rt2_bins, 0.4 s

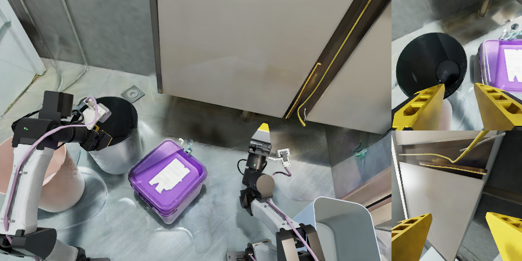R 343 -317 368, 81 -27 52, 43 -32 -84, 94. L 346 210 347, 49 -39 -78, -64 -76 -3, 50. Camera -111 -30 1010, 57 -8 -82, -5 -100 6

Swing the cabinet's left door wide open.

0 156 121 130 128 128 128 1 128 128 128 128 128 128 120
